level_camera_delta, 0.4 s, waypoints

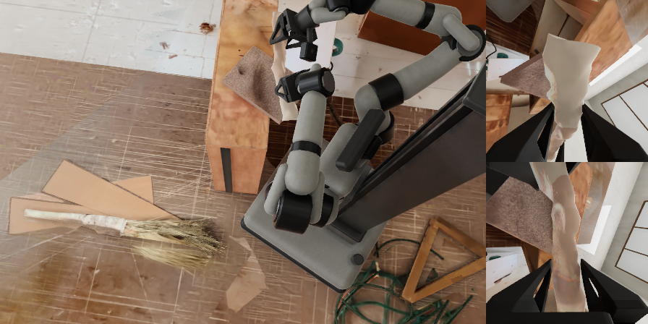R 100 986 659, -60 79 -11, -79 -61 -10, 48. L 112 1025 538, -49 82 28, -81 -32 -49, 39. Camera 1743, 0 95 30, 100 0 0

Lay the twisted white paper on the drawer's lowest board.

R500501500500500500452 L500500500500500500461
